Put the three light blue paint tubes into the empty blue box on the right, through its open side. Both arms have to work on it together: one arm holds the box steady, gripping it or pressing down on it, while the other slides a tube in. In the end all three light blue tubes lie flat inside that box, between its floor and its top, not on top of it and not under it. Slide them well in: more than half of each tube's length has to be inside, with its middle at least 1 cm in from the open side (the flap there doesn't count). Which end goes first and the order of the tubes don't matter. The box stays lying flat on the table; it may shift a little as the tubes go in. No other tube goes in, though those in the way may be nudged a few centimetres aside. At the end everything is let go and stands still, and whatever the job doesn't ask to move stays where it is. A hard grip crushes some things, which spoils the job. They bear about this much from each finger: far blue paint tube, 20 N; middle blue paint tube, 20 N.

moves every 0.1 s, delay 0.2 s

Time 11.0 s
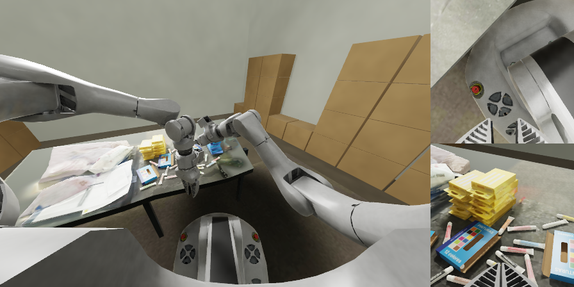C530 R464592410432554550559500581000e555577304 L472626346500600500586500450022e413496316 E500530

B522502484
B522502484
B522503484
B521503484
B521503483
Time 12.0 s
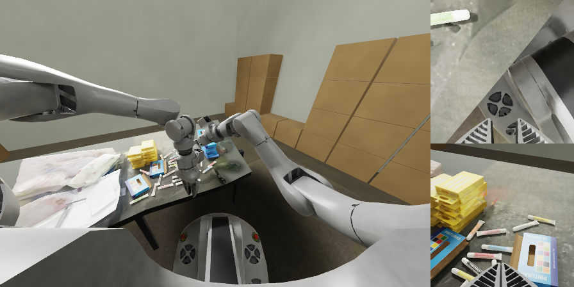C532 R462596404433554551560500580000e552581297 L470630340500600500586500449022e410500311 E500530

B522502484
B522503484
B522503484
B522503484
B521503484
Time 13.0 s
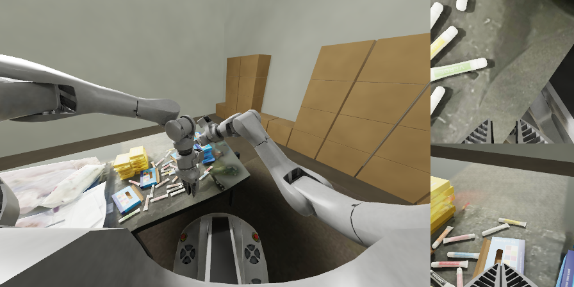C529 R462590411432554550559500581000e554575305 L471624347500600500587500450022e412494317 E500530

B522503484
B522503483
B522502483
B522502484
B522503484
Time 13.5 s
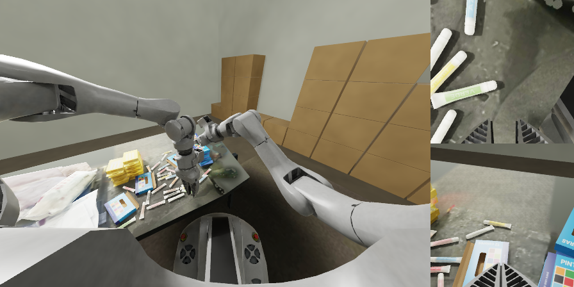C531 R458597411432554549559500581000e549581305 L467631347500600500587500450022e408501317 E500530

B522503484
B522503484
B522503484
B522503483
B522503484
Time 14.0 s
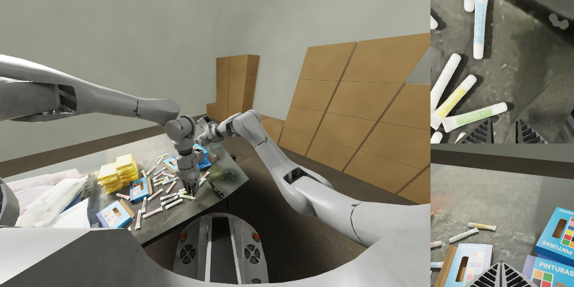C531 R458594410433554551560500580000e548579303 L466629346500600500586500449022e406499317 E500530

B522503483
B522503484
B522503484
B521503484
B521503484
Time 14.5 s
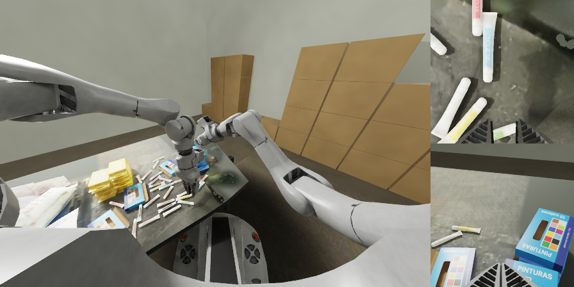C531 R464596409433554550560500580000e555581302 L472630345500600500586500449022e413500316 E500530

B521503483
B517502488
B512501493
B508501496
hold
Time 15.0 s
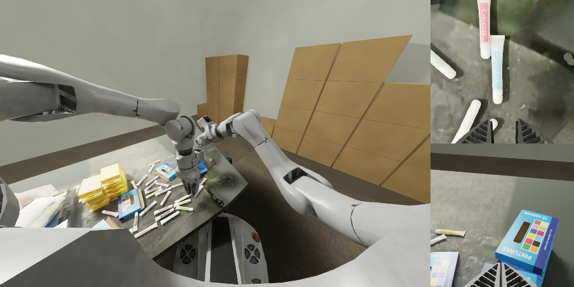C531 R463595408432554550559500581000e554580301 L472629344500600500587500450022e412499313 E500530

hold
hold
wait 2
L500502502
L500505504
L501506504
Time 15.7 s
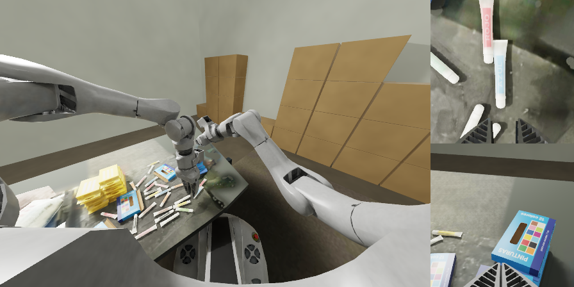C531 R462592408433554550559500580000e553577301 L471626344500600500586500450022e412496314 E500530

L501506503e512488503
L501504502e514483502
L502499509
L502501509502499500500
L501505506
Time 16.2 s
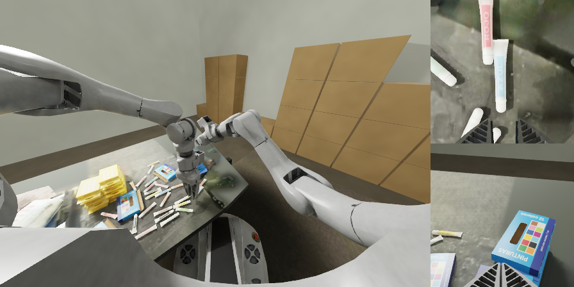C531 R462592408433554550559500580000e553577301 L471629346500600499586500449022e416494316 E500530

L501506505e509495503
L501505503e510493502
L501502506
L501504505
L500506504
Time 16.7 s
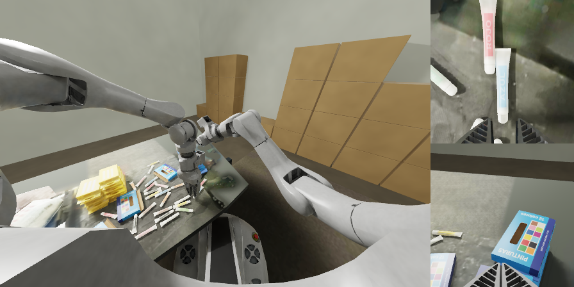C531 R462592408433554550559500580000e553577301 L472631347500600500587500450022e419493317 E500530

L500507502
L500505502
L501506501e505498501
L501507501e505498501
L500506502
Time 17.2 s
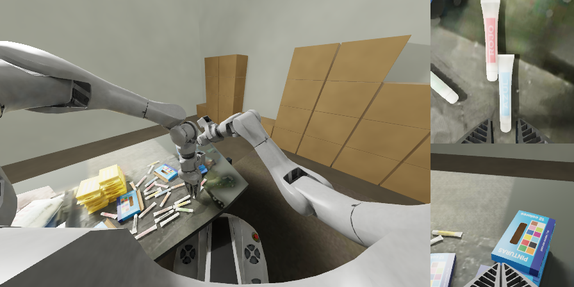C531 R462592408433554550559500580000e553577301 L472634348500600499587500450022e420494318 E500530

L500506502
L500505500
L500503500
hold
hold
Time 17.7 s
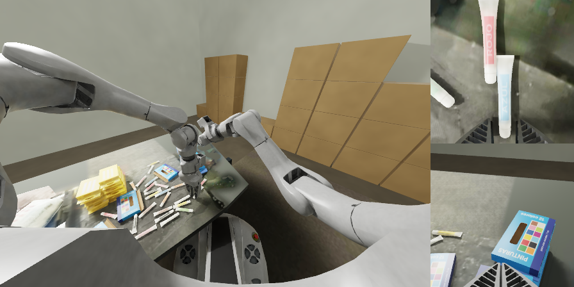C531 R462592408433554550559500580000e553577301 L472636349500600500587500450022e421494318 E500530

hold
hold
L500500500500499500484
L500500500500499500484
L500500500500499500495
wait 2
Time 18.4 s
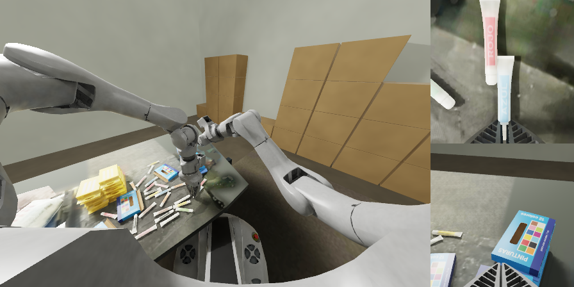C531 R462592408433554550559500580000e553577301 L472636349500600500587500451004e421494318 E500530

hold
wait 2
L494486501
L488472503
L489473504500501500500
L480487508499502501500
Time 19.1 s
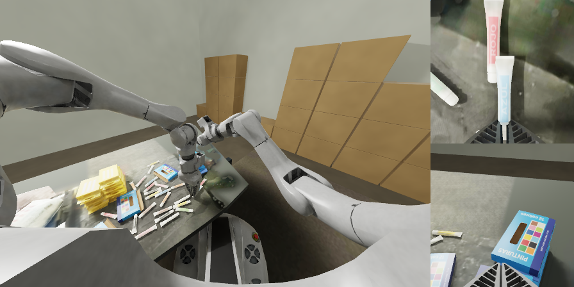C531 R462592408433554550559500580000e553577301 L470632349500600500588500452004e420493317 E500530

L470496510
L464498512499502501500
L464499511498502501500
L465500511
Re505497503 L465500510498501501500
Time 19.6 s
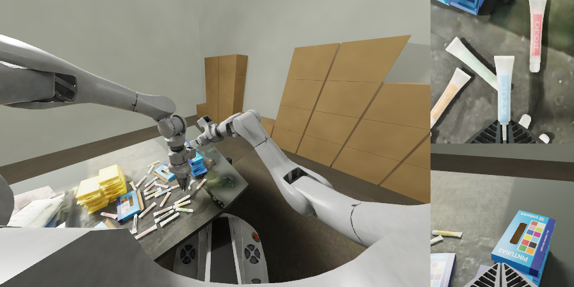C531 R462592408433554550559500580000e553577301 L456628355498600498586501449004e415491314 E500530

Re506497504 L465500510497501501500
R502499501 L464500510497501501500
L464501509498501501500
L464501508498501501500e500499499
L464501508497501501500e504496501
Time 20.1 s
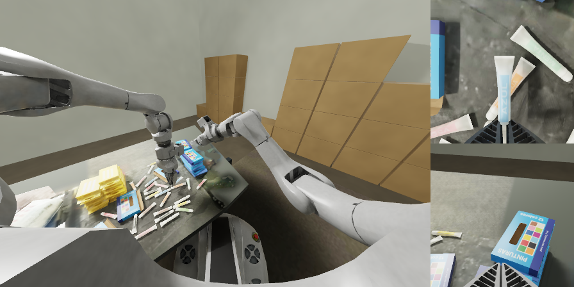C531 R462592408432554550559500580000e554576302 L439629361496600496585501447004e412494313 E500530

L466497514
L466497513499502501500
L465499510498502501500
L465500509497501501500e513496506
R490505492499501499500 L466500511e517496508
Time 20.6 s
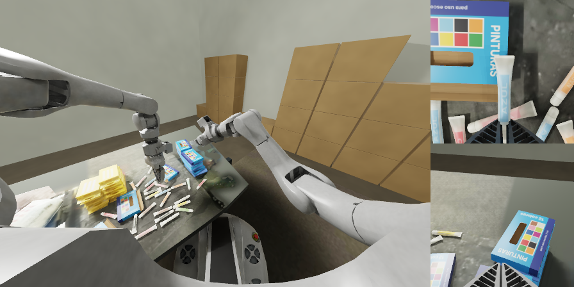C531 R463592408433554550559500580000e554577302 L421629367495600493583500445004e413494314 E500530

R480510484498503498500e483504493 L468495519500502501500
R473514478497503498500 L468495519
R473515477497503498500 L467498516499502501500
R473515477497504498500 L466500513
R474515477497504498500 L467500513499502501500
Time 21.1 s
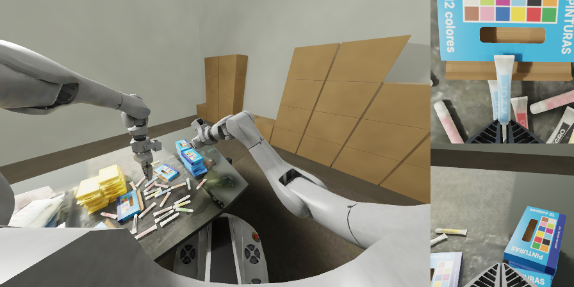C531 R454596402437557552563499578000e547578298 L403629373493599489583500444004e418496317 E500530

R472517476497504498500 L481500508
R472519477497504498500 L495500503
R475519478497503498500e478502482
R480525481497503498500e486504484
R482530483498503498500
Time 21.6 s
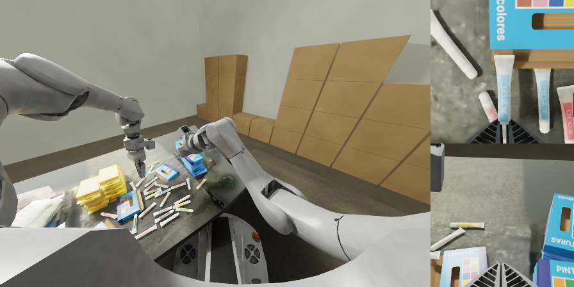C531 R441603393443561554568499573000e533580290 L394629376492599489582500442004e421500320 E500530

R483529485498502499500
R487530488498502500500
R492530493
R494526494
R496522498499501499500e505503500
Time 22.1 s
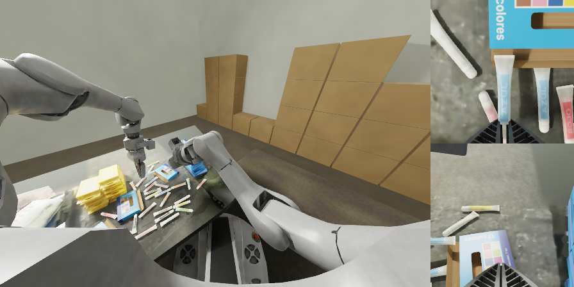C531 R434616387445564554571500571000e529581284 L394629376492599489582500442004e421500320 E500530

R498520501e507501504
R499515504
R499511504
R498510502
R499506501
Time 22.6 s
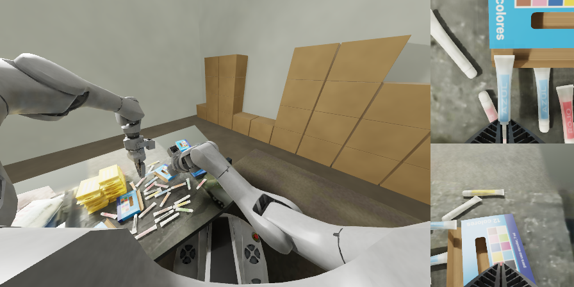C531 R432625387446565554571500570000e531583283 L394629376492599489582500442004e421500320 E500530

R500505500e507501505
R500506500e509501506
R503508504
R502508503
R501506501
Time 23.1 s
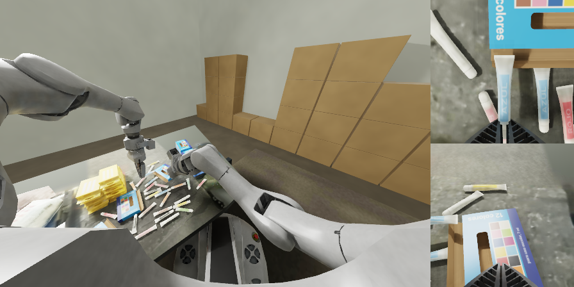C531 R432628387446565554571500570000e533583284 L395629376492599489582500442004e421500320 E500530

R500503500
hold
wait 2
R501503499 L502500500499499501500
R502504499500501500500 L504500500498498501500
R502505500 L502503498
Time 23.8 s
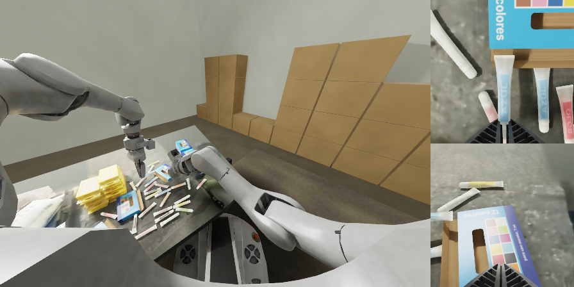C531 R432629387446564554571500570000e533584284 L395629376492599488582500442004e421500320 E500530

R501504500 L499506497
R501503500 L498507497
R502504499e507501503 L497507498
R503504499e509502503 L497508498
R505503500 L498507498
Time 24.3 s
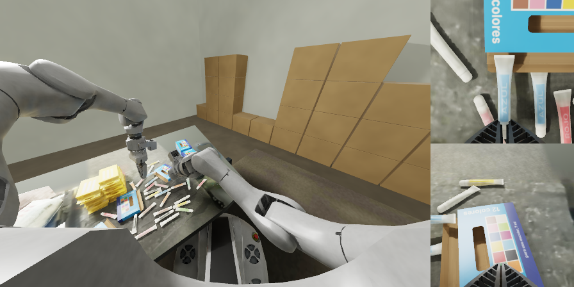C531 R432631386447564555572500569000e534584284 L396631376491599487582500443004e423502321 E500530

R504503500 L499505498
R503503500 L500502499
R503503499
R503503499
R502503499
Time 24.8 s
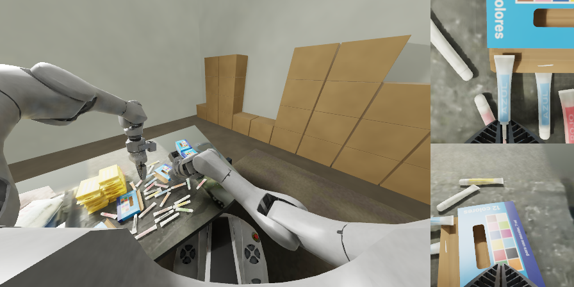C531 R432631386446564555572500570000e536585284 L395633375491599487582500443004e423503321 E500530

R502502499
R502502499
R501502499
R501502499
R501502499
R501502499 L503500504
R501502499 L507500508
R501502499 L513500515501500500500
R501502499 L514500519
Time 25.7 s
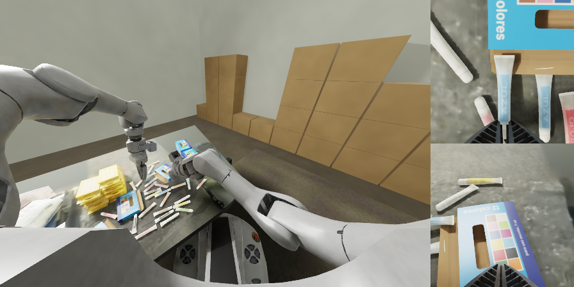C531 R433631386447564555572500569000e536585284 L396633377491599487583500444004e424504322 E500530

R501502499 L509500512
R501502499 L507502511503501498500e499502500
R501502499 L507503512505500497500e491497497
R501502499 L506503511505500497500
R501502499 L503501507
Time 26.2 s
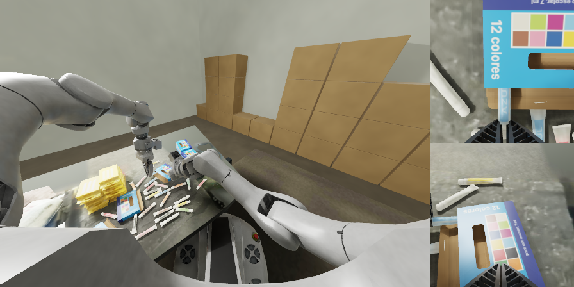C531 R433631386447564555572500569000e536585284 L402634384494599491583500444004e429508324 E500530

R501502499 L503500506
R501502499 L504500507502500499500
R501502499 L506501507e498500499
R501502499 L504500506502500499500
R501502499 L501501503501499499500
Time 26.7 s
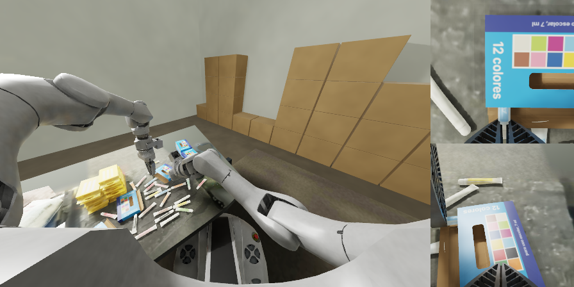C531 R433631386447564555572500569000e536585284 L405635388496600495582500443004e427508324 E500530

R501502499 L500501503501499499500
R501502499 L502501504
R501502499 L502501502
R501502499
R501502499
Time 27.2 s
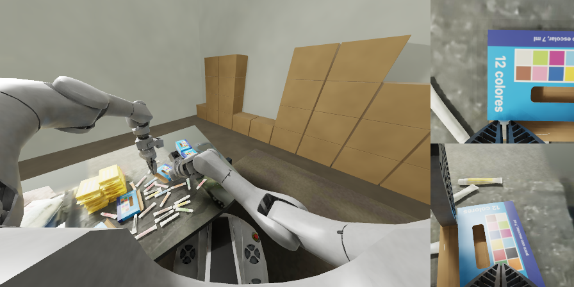C531 R433631386447564555572500569000e536585284 L405635389498600497583500444004e426508324 E500530

R501502499
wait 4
L500499500501500500519e496497498
L500499500501500500519e496497498
L499499501501500500512
hold
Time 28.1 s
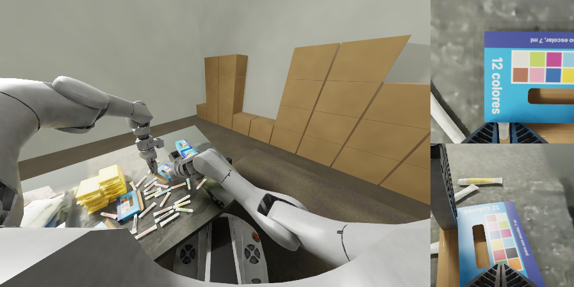C531 R433631386447564555572500569000e536585284 L405635389498600497583500444020e426508323 E500530

hold
hold
hold
R502483499 L500483494500501500500
R504465499 L499467489
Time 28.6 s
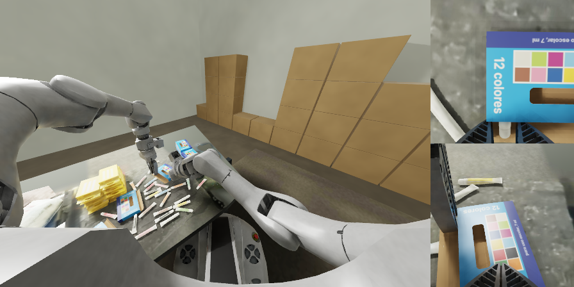C531 R433631386447564555572500569000e536584285 L405635389498600497583500444022e424505322 E500530

R504456499502498502500 L503472479500504500500
R505456499503497503500 L509486470501508500500
R508466500502498502500 L511494468501508499500e465478474
R514471498503496503500e524501512 L512496468500508499495
R521473496504495504500e537505513 L512498467500509499495
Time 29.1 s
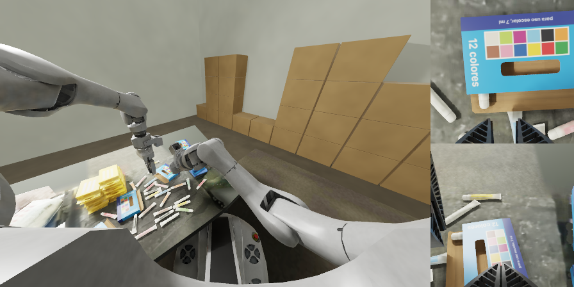C531 R437616385445564554571500571000e539584287 L408627379498600498577500436022e413494314 E500530

R527477502505496503500 L511498469501509500500
R526479500504496504500 L511498469501508500500
R526480498504495504500 L511498468501508500500
R525483497504495504500e546501505 L510499471501508500500
R516489498502497503500e535498506 L506498483500505500500
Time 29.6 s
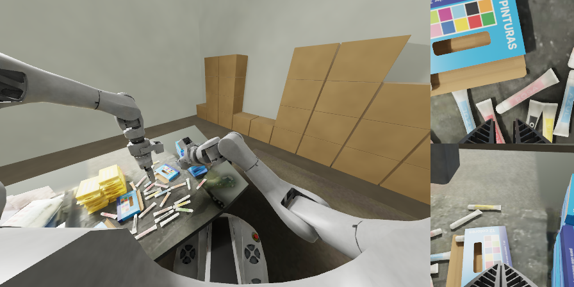C531 R448607382437558552564500577000e553586290 L415627363499600499566500425017e402489304 E500530

R508492503 L504499486500504500500
R500493503 L503500485500504500500
R497492501 L503500484500504500500
R496493501e508495506 L502499488501504501500
R496493501e510494507 L501499491501503501500
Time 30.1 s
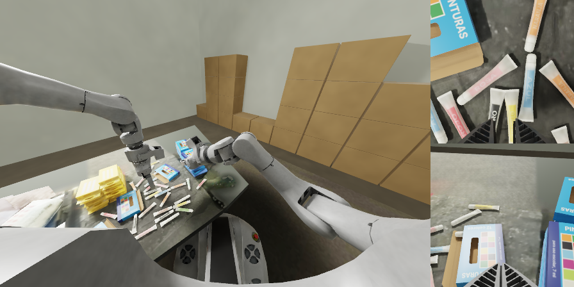C531 R453606381435556551562500578000e563586291 L419627355501600499560499420017e397487298 E500530

R500492505 L500499493
R499496501 L499499493500502501500
R499498500 L500500493
L500500493500502501500
Re510494506 L500500493
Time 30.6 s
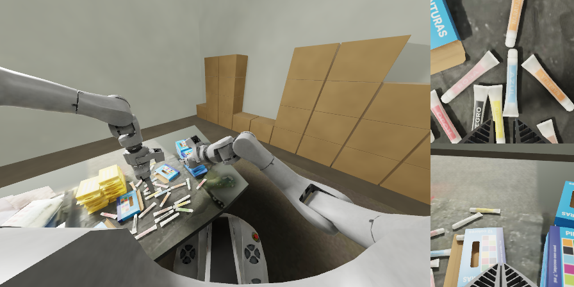C531 R452604381434555552562500579000e565585293 L421627351500600500556500417017e395487295 E500530

Re509495506 L499500496e502495498
R503498504 L498500498e503495500
L499498501
L499499501
hold
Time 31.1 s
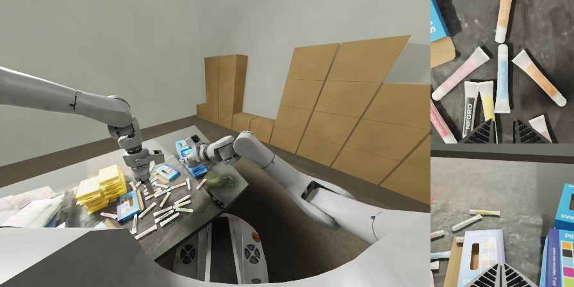C531 R452604382434555552562500579000e567584294 L421627349499600500555501417017e395486295 E500530

hold
hold
hold
hold
L501503501
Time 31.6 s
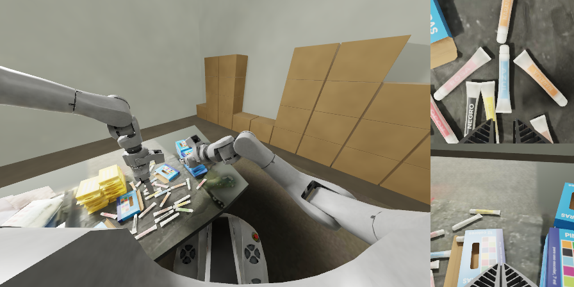C531 R452604381434555552562500579000e567584294 L421627349499600500555501417017e395486295 E500530

L502505502500501499500
L503506502
L502505501
L502506501
L503506502
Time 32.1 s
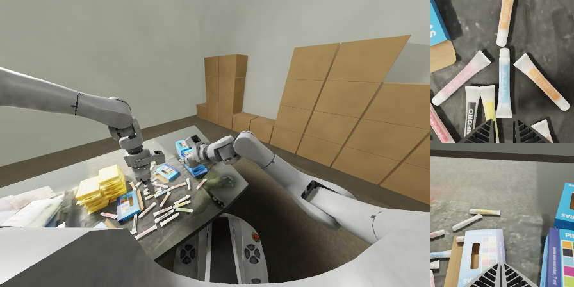C531 R452604381434555552562500579000e567584294 L422629349500600500555500416017e395487296 E500530

L504506501
L503505501
L502506501
L502507501
L503507501
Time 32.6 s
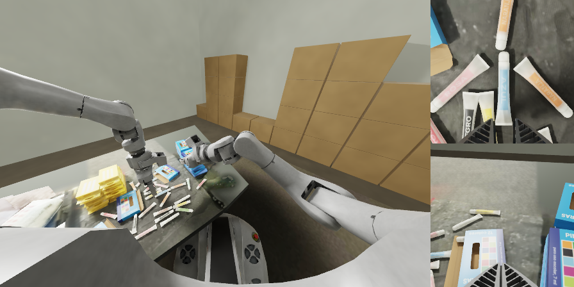C531 R452604381434555552562500579000e567584294 L423631350500600500555500416017e396488298 E500530

L502506501
L501506500
L501507500
L501507500
L501506500
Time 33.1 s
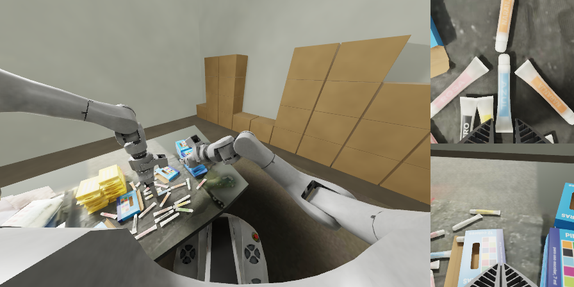C531 R452604381434555552562500579000e567584294 L423635351500600500555500416017e397490299 E500530

L501503500
L500500500
hold
L500499500
L500498499
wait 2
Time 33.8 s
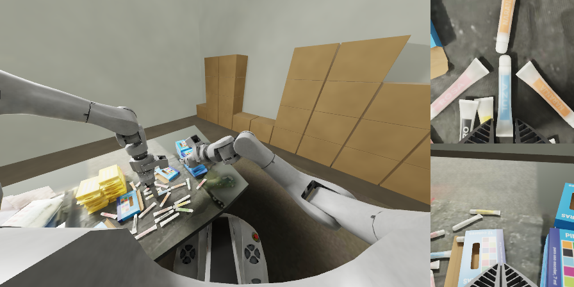C531 R452604381434555552562500579000e567584294 L423636351500600501555501416017e397490300 E500530

hold
hold
L500500499500500500489
L500500499500500500489
hold
L499500500500500500506
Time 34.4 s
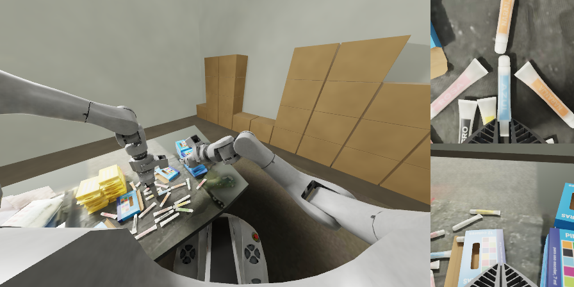C531 R452604381434555552562500579000e567584294 L424635351501600500555500416000e397490300 E500530

L499500500500500500505
L499500501500500500505
L500500501500500500505
hold
L496486504500498501500
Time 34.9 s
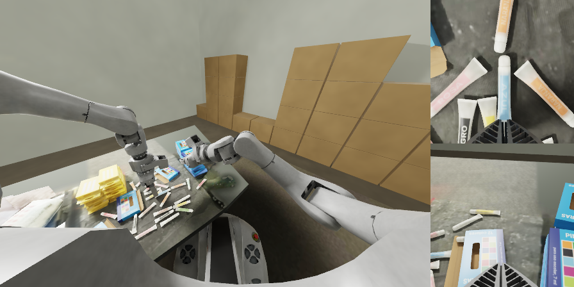C531 R452604381434555552562500579000e567584294 L423635351500600500555500416002e397490299 E500530

L493472507499496502500
L495474507499497501500
L487487515499493502500
Re507496504 L477496522498489503500
Re508495505 L479500519497490503500
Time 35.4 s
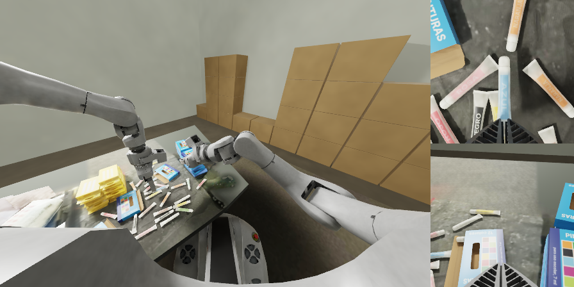C531 R452604381434555552562500579000e568583294 L420627354498600499560500420002e399487300 E500530

R502499503 L479502517496489503500
L477501521496487503500
R500500500 L500500500500500500500
L500500500500500500500
L498498504
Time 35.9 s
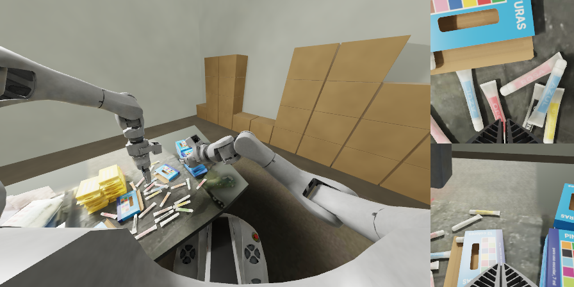C531 R452604382434555552562500578000e569582295 L411627363494600495571500429002e406488307 E500530

L496499507
L501501499
L502501499
L502500499
hold
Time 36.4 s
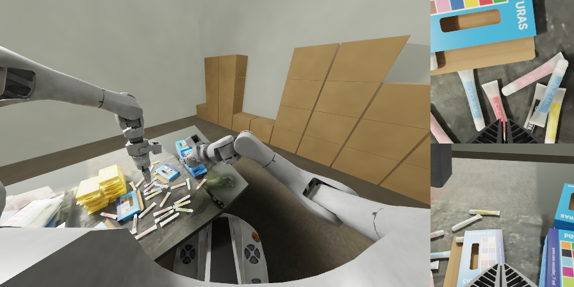C531 R452604382434555552562500579000e569582296 L410627364494600495572501431002e406488307 E500530

hold
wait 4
R488508503499503498500 L502499496502504497520
R475516506497506496500 L504498493505508495520
R474513501497504497500 L504497495505508495512
R473514501497503498500 L505496497505508494500
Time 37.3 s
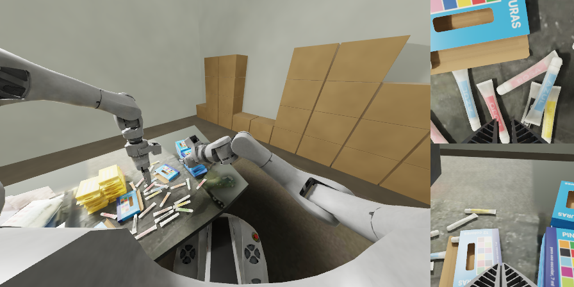C531 R449607384439558554566500575000e564582296 L410627361497600497568500427019e403488304 E500530

R473520504497504497500 L505496495506510493500
R477515505498504497500 L506496496505508494500
R482515504499503498500 L508494497505508494500
R485519504499503498500e487496501 L506495496505510493500
R489517503e491497501 L507495497504508494500
